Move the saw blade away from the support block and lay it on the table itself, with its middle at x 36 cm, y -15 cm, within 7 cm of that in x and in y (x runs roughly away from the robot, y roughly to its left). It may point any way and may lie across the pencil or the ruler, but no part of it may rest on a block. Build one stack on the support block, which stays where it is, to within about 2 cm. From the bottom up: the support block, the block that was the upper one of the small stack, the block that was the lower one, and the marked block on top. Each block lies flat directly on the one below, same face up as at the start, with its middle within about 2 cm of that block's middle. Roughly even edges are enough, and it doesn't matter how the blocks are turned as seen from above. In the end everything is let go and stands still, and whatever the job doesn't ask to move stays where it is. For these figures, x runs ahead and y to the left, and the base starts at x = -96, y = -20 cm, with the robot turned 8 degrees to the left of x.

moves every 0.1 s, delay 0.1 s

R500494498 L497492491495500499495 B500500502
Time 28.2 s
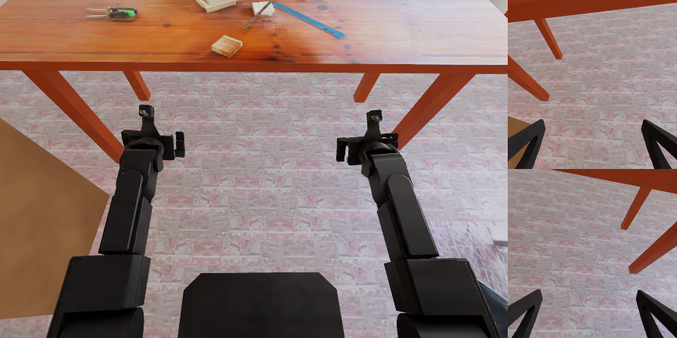C560 R575629352508554584599484500099e582605235 L434626353487552584599513507099e433605235

R500485499 L493486481489500499495
R500474497 L491470476488500498488
R500469495 L485466471486500499492
R501464493 L483465469486501500487
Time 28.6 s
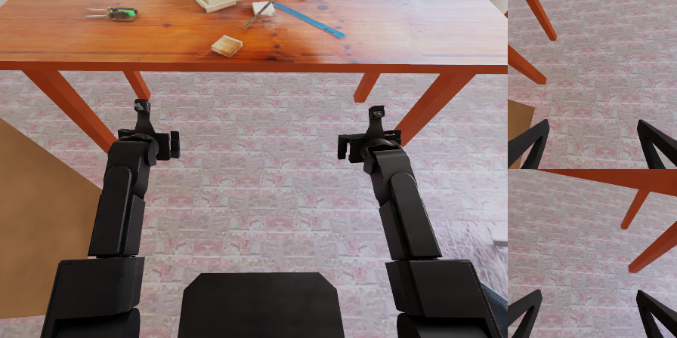C560 R574624352508555583599484500100e583605235 L434622346490568572599511504088e431604234

R503461491 L486465470486501499492
R504458491 L486466470485500499487
R504457491 L487465472486500499493
R502458491 L487462475487501499488
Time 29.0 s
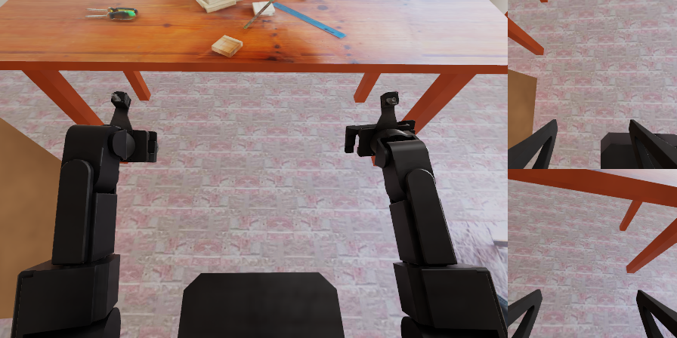C560 R574610348508555583599485500100e584604234 L430611330493587549600507501069e417596236

R502458491 L486462475486501499492e363396530
R503458492 L478466467482505508487e364369536
R502456493503500499500 L484468460478505504492e401368536
R502455493503500499500 L483467459479504504488
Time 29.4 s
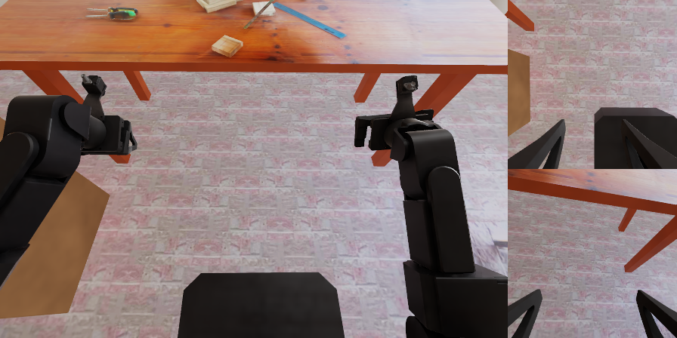C560 R574598343509557582599484500100e586604234 L427598320501596528600499500052e386568244

R502452495504499500500 L484468465482503504492
R502452497505499500500 L493473468483502499487e480427510
R503456498505500499500 L489473468483503501492
R501471499504500499500 L486481480490501502500
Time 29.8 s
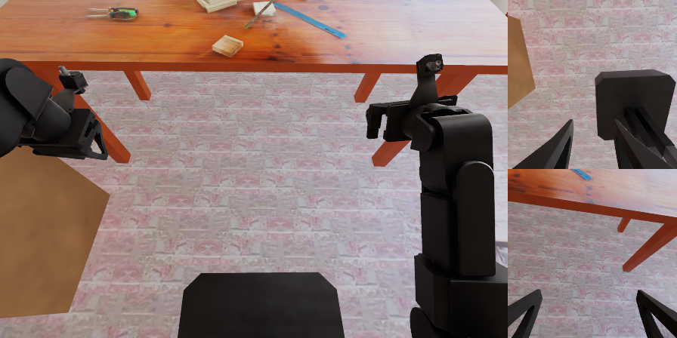C560 R574586340508556582599485501100e587603236 L423587308502600504600498496035e372537251

R501482502504500499500 L493494493497500502500
R502491502 L500505493
R502492502 L501503495
R502492502 L501502496
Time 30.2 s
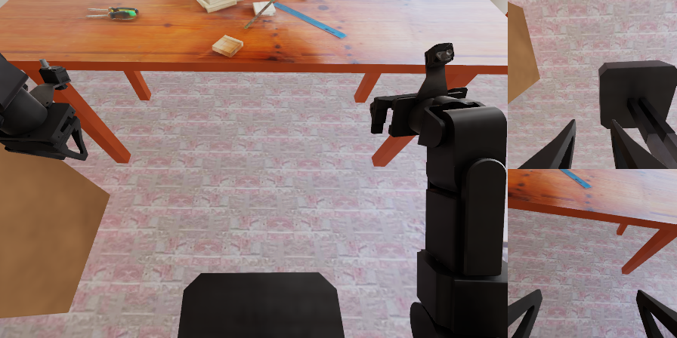C560 R574583340508555583599485501100e588603238 L420584307500600502600500497035e370529250

R502492502 L501503496
R502493502 L501502497
R501495502 L501501498
R501498501
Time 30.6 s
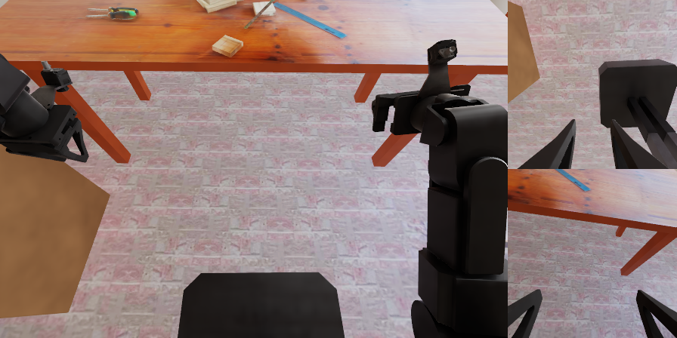C560 R574582340508554584599484500100e588602238 L421585306500600501600500496035e370529250

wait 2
B505500498
B510500495
B515500494
B519500493
B521500492
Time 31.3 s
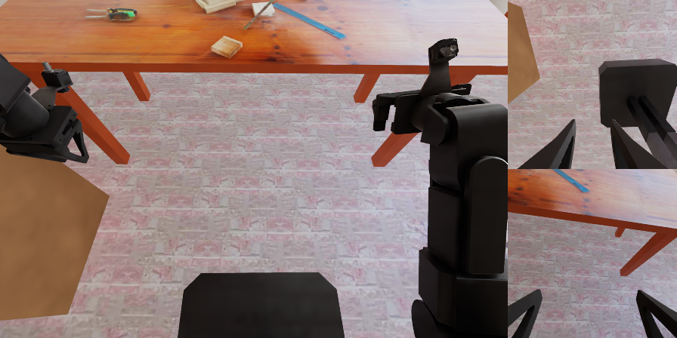C560 R573582339509554584599484499099e586603237 L419585306500600501600500495035e368529251

B521500492
B521500492
B521500492
B521500493
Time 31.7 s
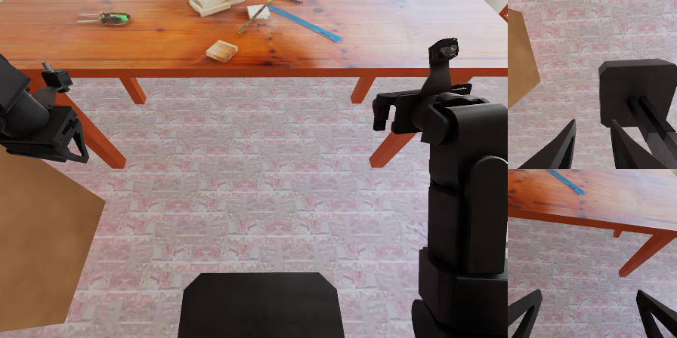C560 R575582339510554584599484499099e587603237 L421586307500600501600500495035e369530252

B521500493
B521500493
B521500492
B521500492
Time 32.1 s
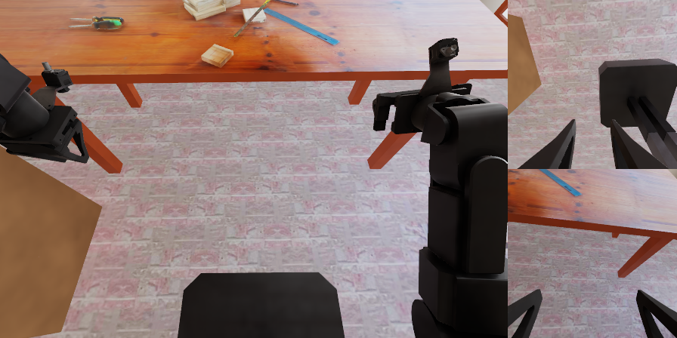C560 R572583340510554584599484499099e584604238 L418586308500600501600500495035e366530253

B521500492
B521500492
B521500492
B521499492
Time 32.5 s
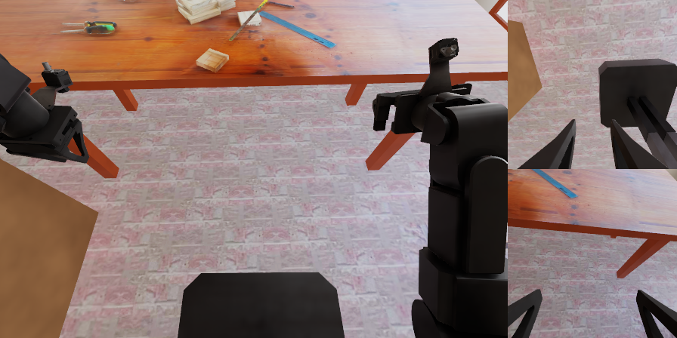C561 R573587338509554584599484499099e586608237 L419591306500600501600500495035e368535251

B521499492
B521499493
B521499493
B521499493
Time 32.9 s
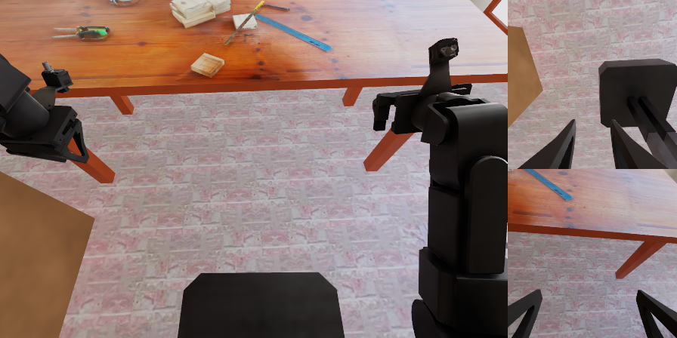C560 R573582338510554584599484499099e586603236 L419586306500600501600500495035e368530251

B521499492
B521499492
B521499492
B521499492
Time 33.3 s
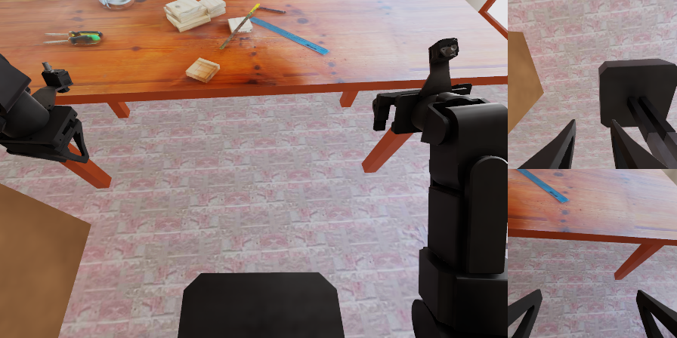C560 R572582339509554584599484499099e585603237 L418585306500600501600500495035e367529251

B521499492
B521499492
B521499492
B521499493
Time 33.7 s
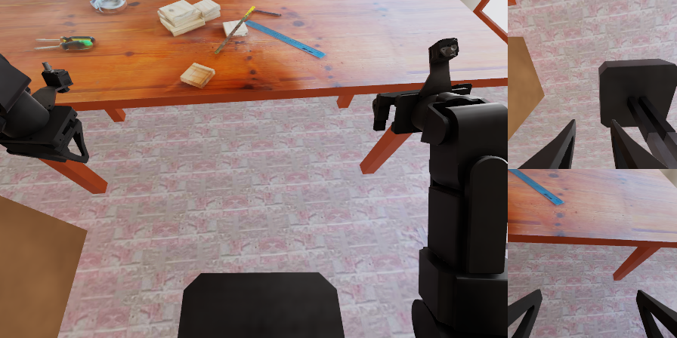C560 R576581340510554584599484499099e588602238 L421584308500600501600500495035e370528253

B521499493
B521499492
B521499492
B521499492
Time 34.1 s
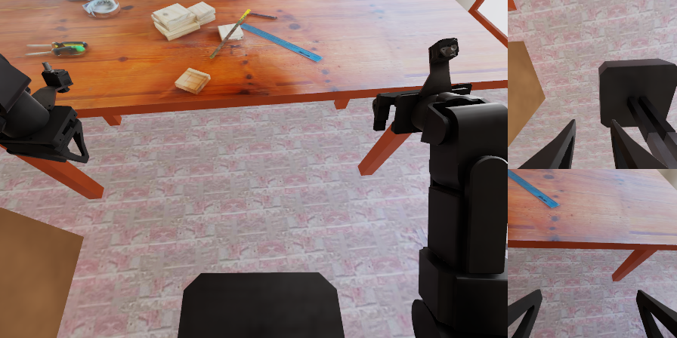C560 R569585340508554584599484501099e583606239 L415588305500600501600500497035e365532249

B521499492
B521499493
B521499493
B521499492
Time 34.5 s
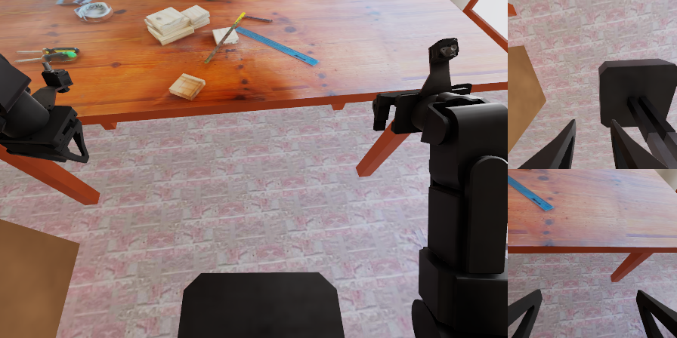C560 R575582341509554584599484499099e587603239 L420586308500600501600500495035e369530253

B521499492
B521499492
B521499492
B521499493
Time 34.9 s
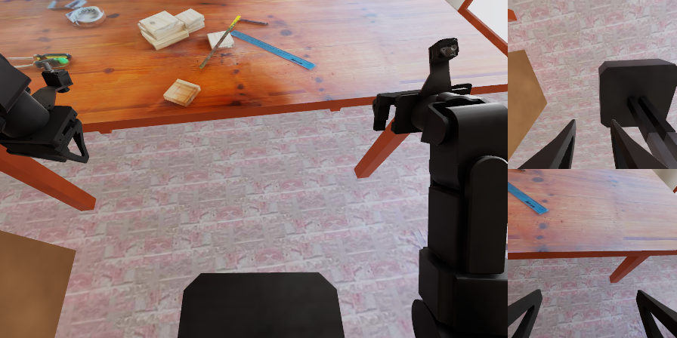C561 R575582338509554584599484499099e588603236 L421586306500600501600500495035e370530250

B521499493
B521499492
B521499492
B521499492
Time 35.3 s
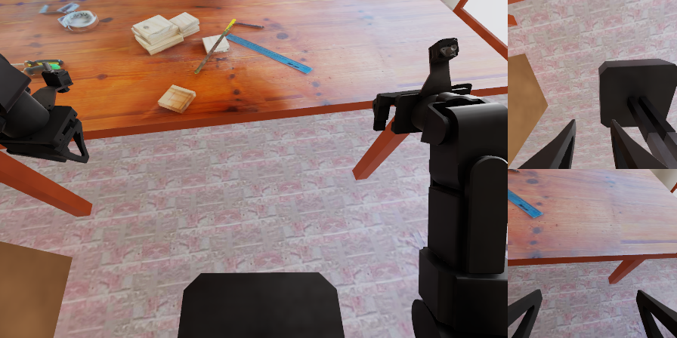C560 R575582339509554584599484499099e587603237 L421585306500600501600500495035e369529251

B521499492
B521499492
B522499493
B522499493
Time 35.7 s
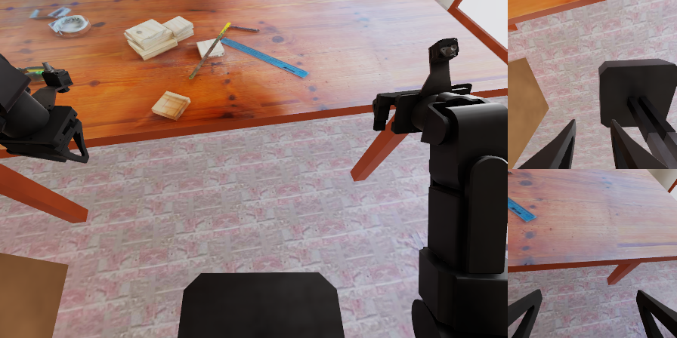C560 R574582342510554584599484499099e586603240 L420586309500600501600500495035e368530254

B522499492
B521499492
B521500492
B521500492
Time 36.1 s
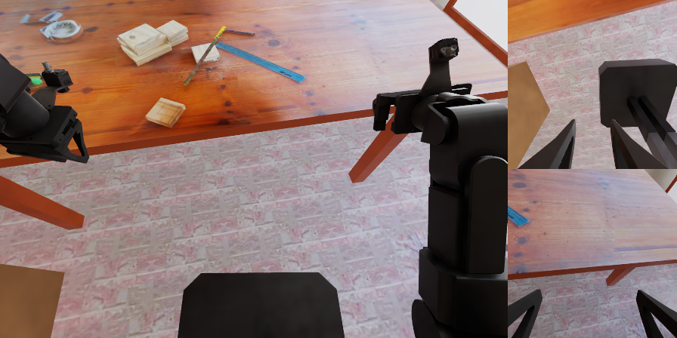C560 R574581340510554584599484499099e586602238 L420584307500600501600500495035e368528252

B521500493
B521499493
B521499492
B521499492
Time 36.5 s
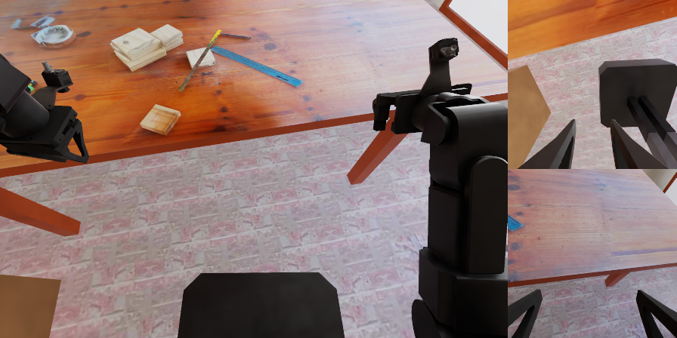C560 R577585337510554584599484499099e589606235 L422588305500600501600500495035e371532250

B521499492
B521499492
B521499493
B521499492
